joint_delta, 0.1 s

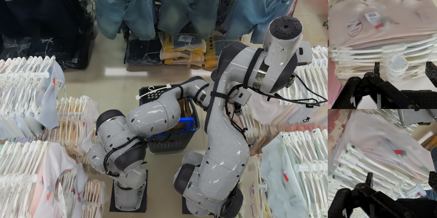R joints -25 -41 -1 -99 -10 81 18, 262 -384 1298, 29 -31 -91, 76 65 2, 88. L joints -27 -6 -31 -118 -16 139 34, 313 -357 988, 13 -46 -88, 99 12 9, 74. Camera -260 -13 1983, 48 2 -88, 3 -100 -1

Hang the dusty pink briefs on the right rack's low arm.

R496497505496493504506500 L496508503509479499530501
